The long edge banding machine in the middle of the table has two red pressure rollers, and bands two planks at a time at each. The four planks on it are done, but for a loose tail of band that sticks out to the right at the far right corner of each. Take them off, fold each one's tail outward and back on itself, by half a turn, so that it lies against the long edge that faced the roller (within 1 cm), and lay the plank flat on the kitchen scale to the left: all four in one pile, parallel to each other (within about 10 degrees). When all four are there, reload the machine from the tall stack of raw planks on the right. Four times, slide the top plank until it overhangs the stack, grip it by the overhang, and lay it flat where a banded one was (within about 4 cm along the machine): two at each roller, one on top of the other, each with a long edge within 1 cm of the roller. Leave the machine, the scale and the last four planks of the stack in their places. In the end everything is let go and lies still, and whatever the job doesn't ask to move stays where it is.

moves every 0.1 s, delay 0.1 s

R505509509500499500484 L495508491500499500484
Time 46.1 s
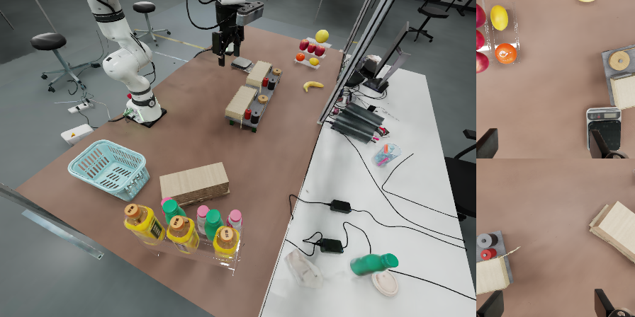C554 R498594422506600494446498416088e389551478 L613597651496600504442501419087e515554705

R510517519500499500484 L490516483500498500484
R517529532501498501487 L482528469499497499488
R519534537501497501500 L479532465499497499500
R521537539501497501500 L476535462499497499500
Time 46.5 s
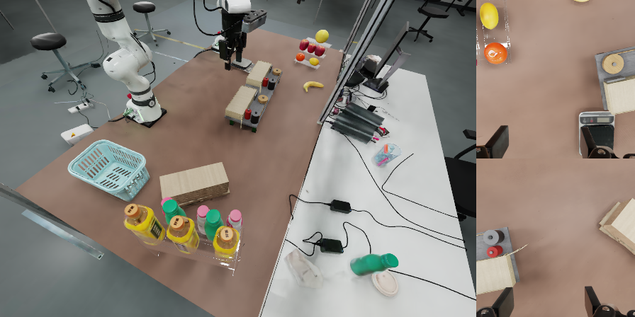C554 R503602431505600495448498414072e389551479 L608604642495600504444501417072e513553704

R522537539500497500500 L477535462499496499500
R521536539500497500500 L478535463499496499500
R521536540501497500500 L477535463499496499500
R521537539501498501500 L478534462499496499500
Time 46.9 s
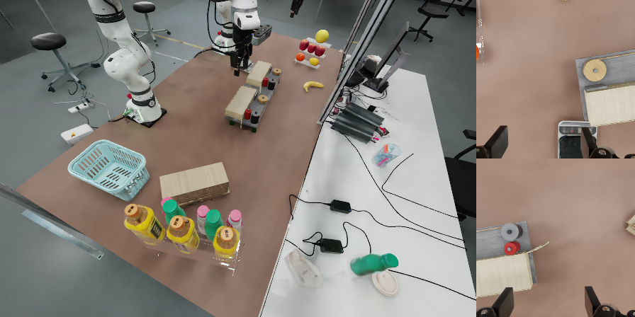C554 R511618448504600496453498412072e392551480 L599619627496600503448501414072e511553703

R522536539501498501500 L478535461499497499500
R522536539500497501500 L479535462499497499500
R522536539500497501500 L478535462499496499500
R521536538501497501500 L478535462499496499500
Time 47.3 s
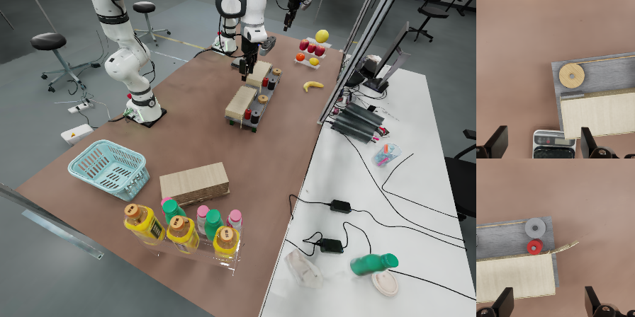C554 R520633465502600498456499410072e400553481 L589634611497600502452501412072e511554698

R522536538501497500500 L478535462499496499500
R522535538500497500500 L480534462499496498500
R522535539500497501500 L480534463499496498500
R522535539501498501500 L479533463500497499500
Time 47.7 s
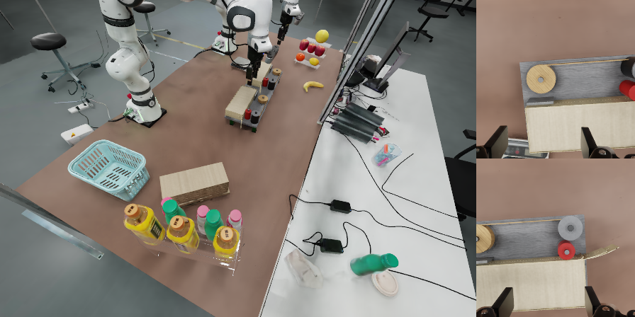C554 R529649481501600499461499408072e410557481 L579648595498600501458500409072e513557691

R523534537501498501500 L480534463500497499500
R518527529 L486525470500497499500
R513519522500498500500 L490518478
R506506508 L497506492
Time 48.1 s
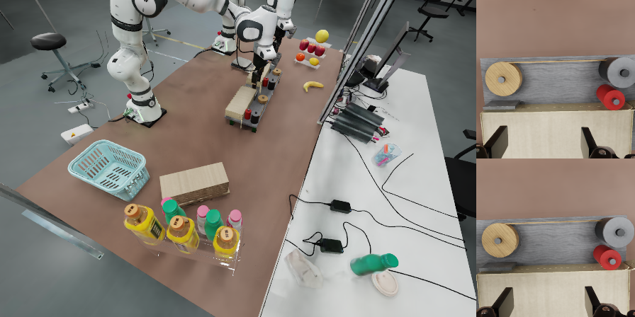C554 R537662495499600500463500407072e421563482 L571661582499600501461500408072e516561683

R502501502 L500501497
R501498499
hold
hold
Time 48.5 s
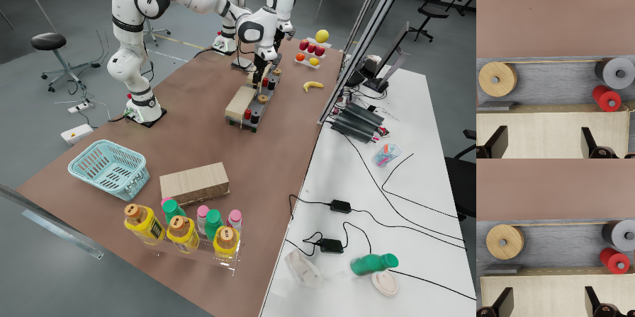C554 R538663497500600500464500407072e423564482 L571662580499600501461500408072e516562682

hold
R500512499 L501512501499499500500
R500525499 L501526501
R501545498 L501546501500499500500
R502554498 L501555500500498500500
R502552498 L502553500
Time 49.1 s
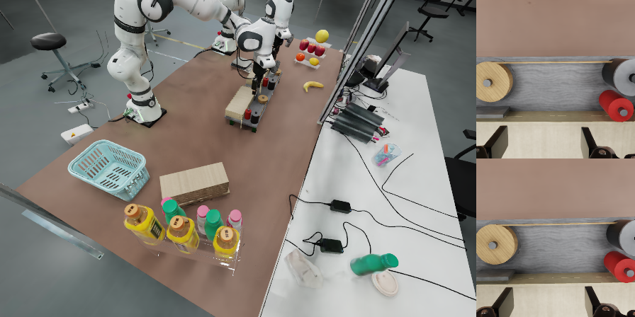C554 R537676496499600500464500407072e426567482 L571675581499600501463500407072e518564679

R502546499 L501547501
R501536500 L501537501
R501532500 L500533500
R502527500 L501527499
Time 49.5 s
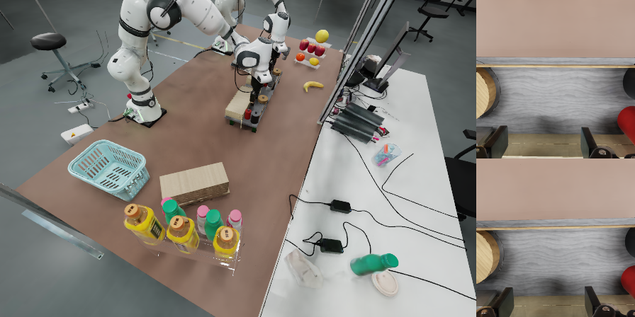C554 R537694496499600500464500407072e432572481 L571693581499600500464500407072e522569674

R501524500 L501524499
R496513502 L496513501
R491504504 L490504504
R487497505 L486498505
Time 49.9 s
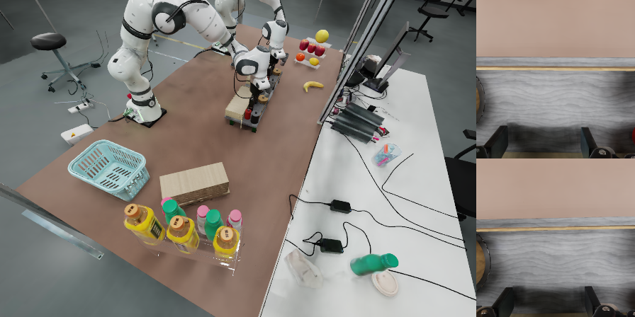C554 R536702496499600500464500407072e435575481 L570702582499600500464500407072e524572671

R486499505 L486498506
R486501506 L487501506
R484502506 L485502507
R484500507 L484501506
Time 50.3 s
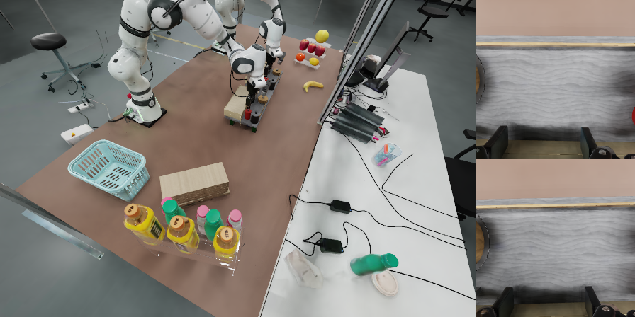C554 R532701498500600500464500407072e432572482 L565701584500600500464500407072e521569673

R485500506 L485500506
R491501504 L490500504
R496501502 L495501502
R499501502 L498501501
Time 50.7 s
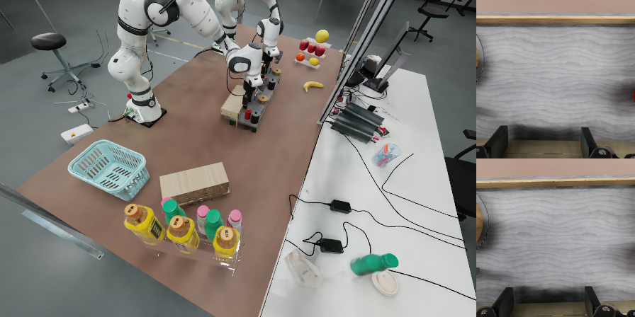C554 R528701499500600500464500407072e429569482 L561701585500600500464500407072e520568674

R499501502
R499501502
R499501501
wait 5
R500487500500499500460 L500485500
R501473500500499500460 L500470500
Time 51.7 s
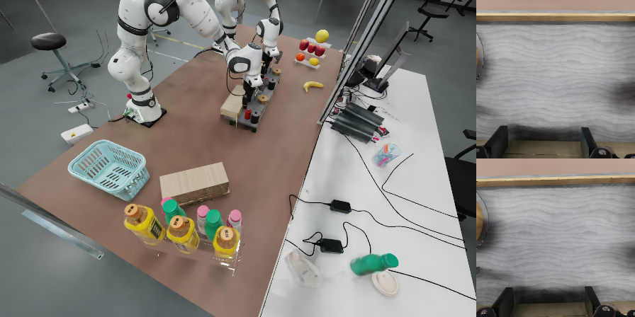C554 R527701499500600500464500407070e429569483 L561701585499600500464500407072e519567675

R502452500500500500460 L499456501501501499500
R503443499500500500460 L499455502501502498500
R504446511500500500460 L492472503504506492500
R504452523500500501460 L487486506506510486500
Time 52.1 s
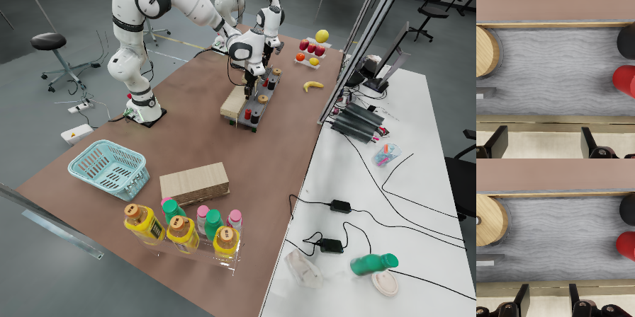C554 R528683500500600500465500406037e422564484 L559685586502600501461502408072e514562681

R504461538499500501467 L480493508508513481500
R504465543499500500476 L481490510508514480500
R503468546499500500485 L483487511508514479500
R503468545499501500494 L481489509508514480500
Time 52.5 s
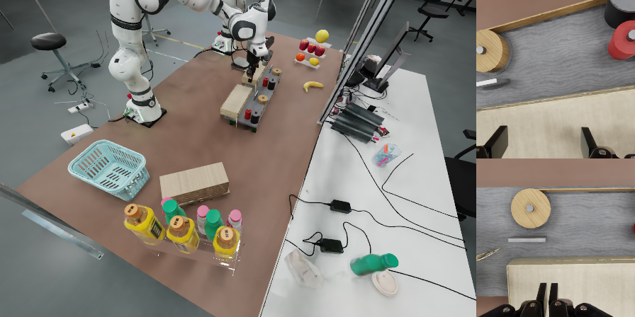C554 R529667517499600500465500406003e419562488 L550681589528596510447524419072e506558683

R504467544 L480490508508514480500
R505469544 L480489508508514479500
R505476534 L480487508508515479500
R505481523 L479488508508515480500
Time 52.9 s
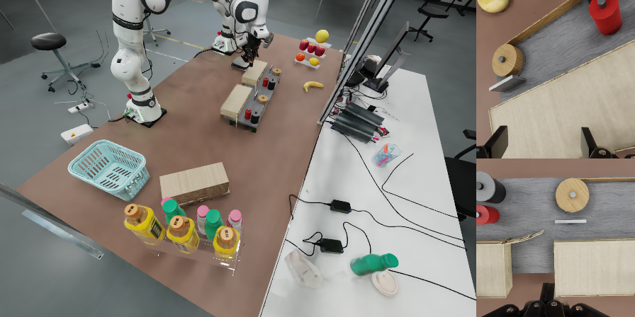C554 R530654537499600500465500406000e420563492 L540677593556582511441549436072e499557685

R504491508 L480488508507514480500
R503496501 L480488507507514480500
R503499497 L480489507508515480500
R503499497 L481490506508515480500
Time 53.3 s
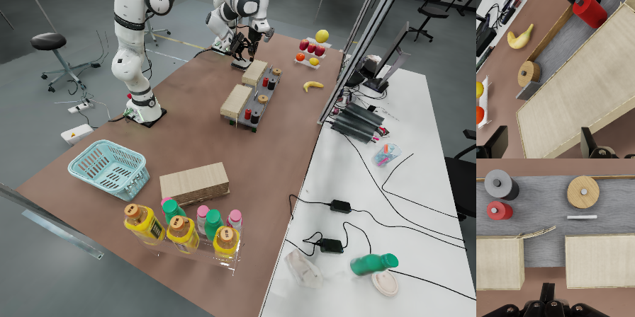C554 R530651541499600500465500406000e422564494 L531673597579562505446572456072e493556685

R503499497 L486499503507514480500
R503499497 L489507501507514480500
R502499499 L497518498508515480500
L501524497508515480500
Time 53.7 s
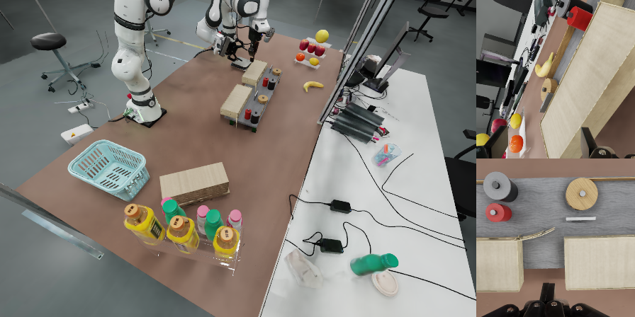C554 R531651541499600500464499407000e422564494 L524674599593537492462590477072e488560679

L505531495507515480500
L508534493507515480500
L510535491507515482500
L511533491506513483500
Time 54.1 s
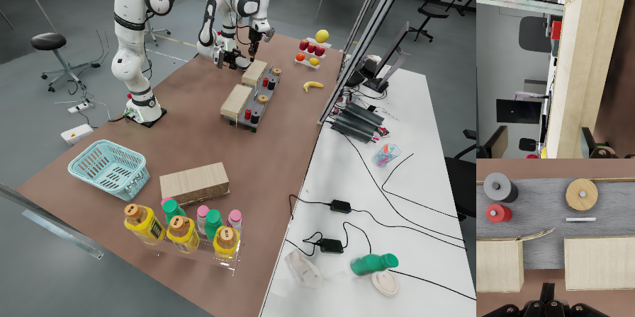C554 R531651541499600500464499407000e422564494 L526687599596512474487599495072e484571664

L520520487504508489500
L528512484501504494500
L531502484
L526500486
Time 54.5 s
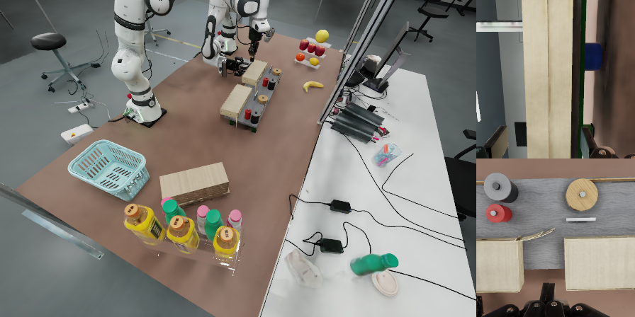C554 R531651541499600500464499407000e422564494 L535695595594500465500600500072e484582654

L512500492
L503499495
L499500497
L500499497
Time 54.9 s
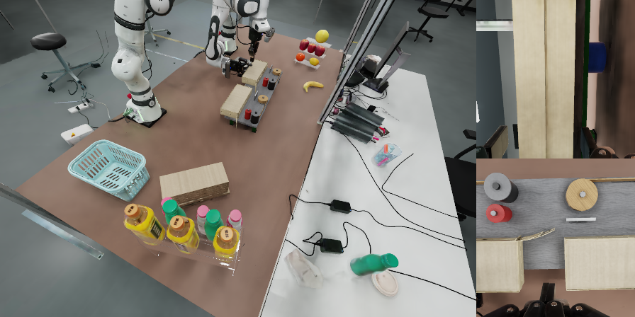C554 R531651541499600500464499407000e422564494 L539695593593500464500600500072e486582653

L501499498
L501499498
L501499498
L501500498
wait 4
L498501501500500500460
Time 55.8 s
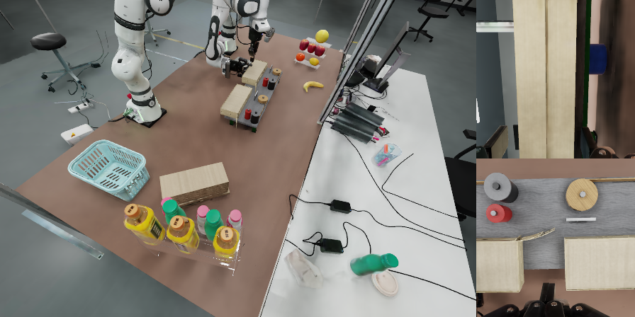C554 R531651541499600500464499407000e422564494 L539695593593500464500600500072e486582653

L496502501500500500460
L496502501500500500460
L498501501500500500460
L500500502500499500460
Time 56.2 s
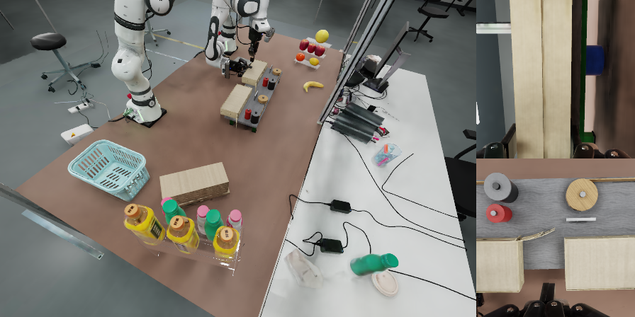C554 R531651541499600500464499407000e422564494 L538696593593500463500600501048e486583653

L500499502500499500460
L498485502500499500460
L496471502500499500460
L491451497
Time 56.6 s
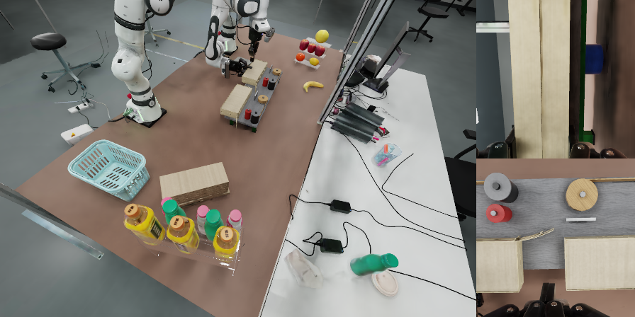C554 R531651541499600500464499407000e422564494 L538695593593501464499600501045e486581655

L489441493
L483450479
L480461468
L481477465
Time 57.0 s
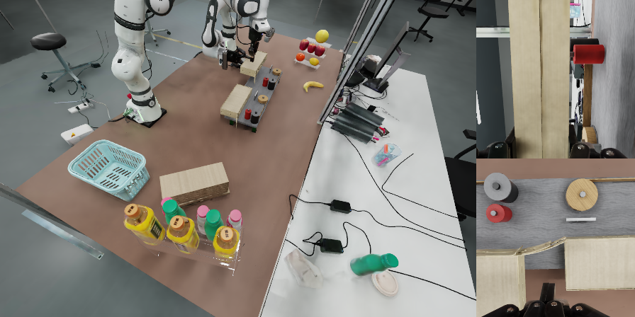C554 R531651541499600500464499407000e422564494 L532675587593501464499600501045e486570665

L485485470
L493492487
L498493496
L500493502
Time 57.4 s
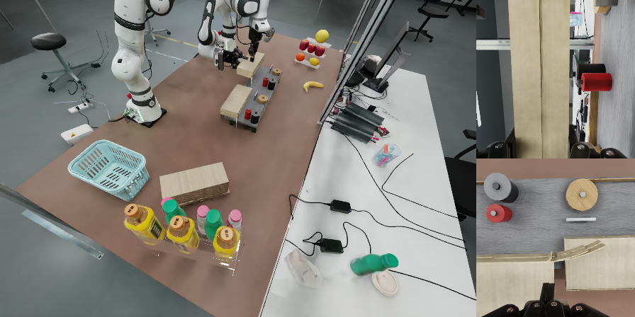C554 R531651541499600500464499407000e422564494 L527672577593502464499600501045e485571664

L499493501
L499492500
L499492500
L499495500
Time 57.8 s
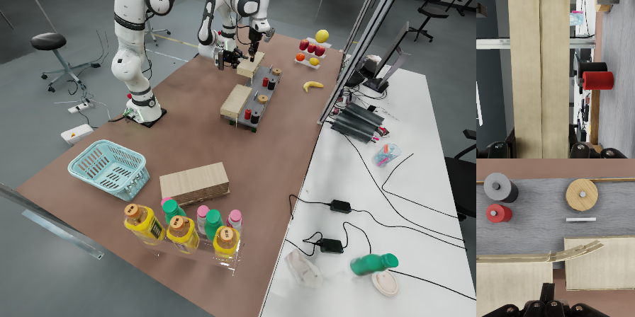C554 R531651541499600500464499407000e422564494 L527671578593501464500600501045e485571664

L500498501
hold
hold
hold
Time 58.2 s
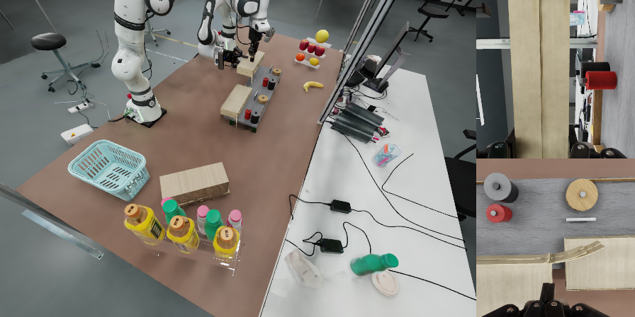C554 R531651541499600500464499407000e422564494 L527671578593500464500600501045e485571664

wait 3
R496510491
R493521483
R490536475
R489541476
R493542485
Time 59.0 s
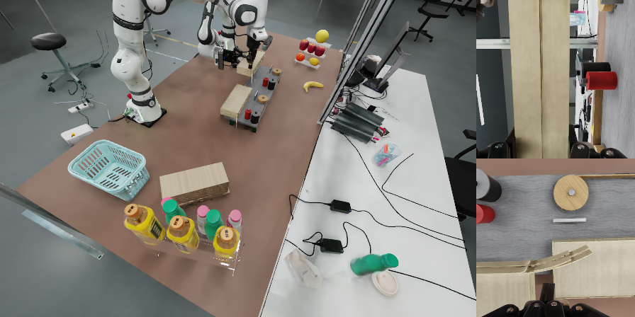C554 R528661534499600499464499407000e421563492 L527670578593500464500600501045e485570664

R500539494
R514525497
R524513493
R535500500
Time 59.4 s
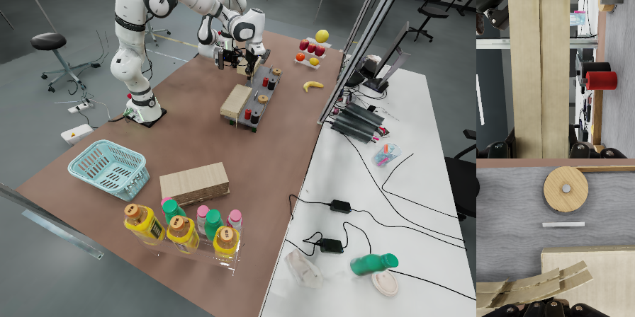C554 R530675530500600500464500407000e425567492 L527670578593500464500600501045e485570664

R538499509
R533500525
R525500533
R511498538
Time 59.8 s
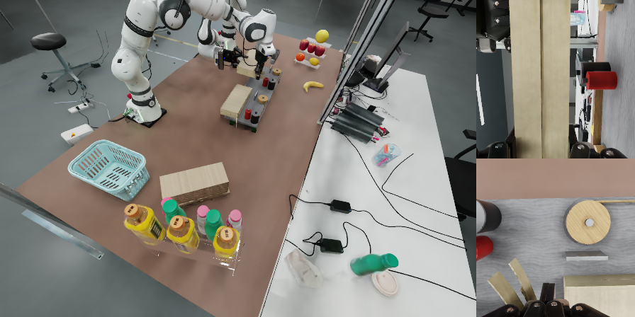C554 R544676536500600500464500407000e435576494 L527670578593500464500600501045e485570664

R503498536
R494500524
R490499515
R492499504
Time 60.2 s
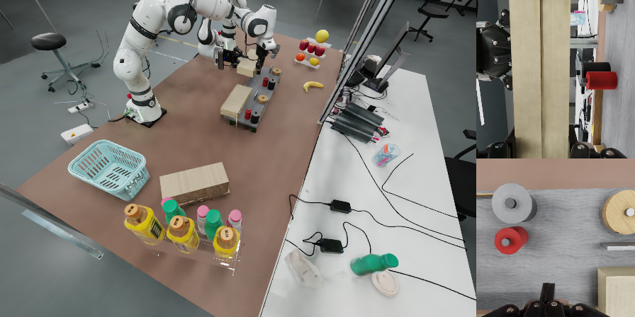C554 R545675549499600499464499407000e439581500 L527670578593500464500600501045e485570664

R496499501
R502491496
R506482492
R502464489
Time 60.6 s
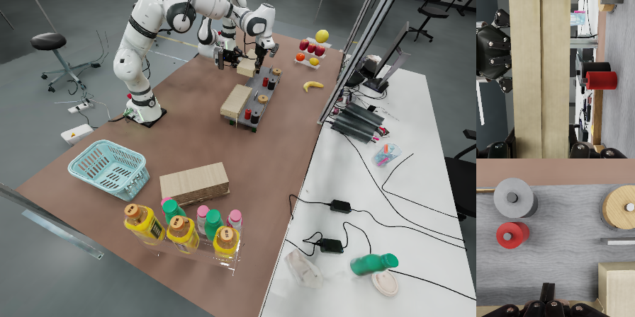C554 R544673549500600499464499407000e437580500 L527670578593500464500600501045e485570664

R494455490
R478457488
R466466484
R465479484
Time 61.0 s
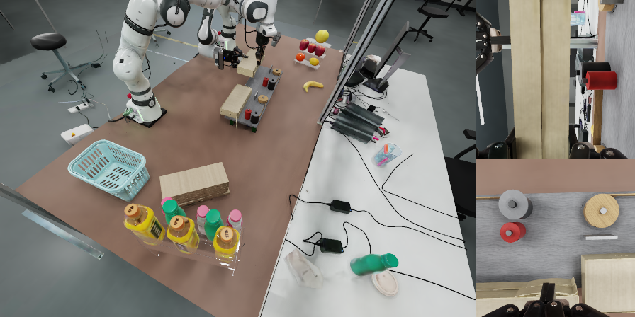C554 R540656545499600499464499407000e432573498 L527670578593500464500600501045e485570664

R471483488
R485494495
R495500498
R501502500
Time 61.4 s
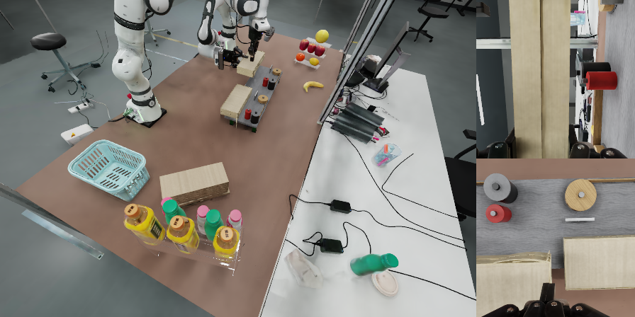C554 R531651541500600499464499407000e422564495 L527670578593500464500600501045e485570664

hold
hold
hold
hold
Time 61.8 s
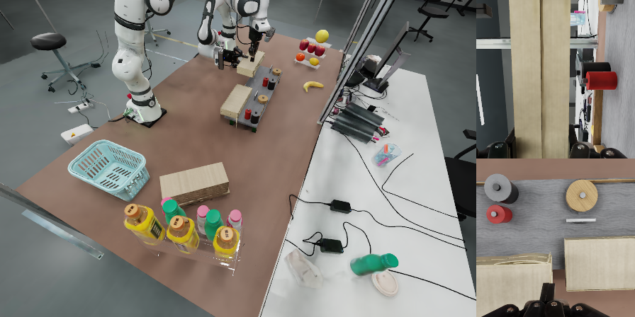C554 R531651541500600499464499407000e422564494 L527670578593500464500600501045e484571664

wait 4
L498498510499493501490
L495495520499486501490
L491493532499478502490
L487494535500476502490
L489497538500474502490
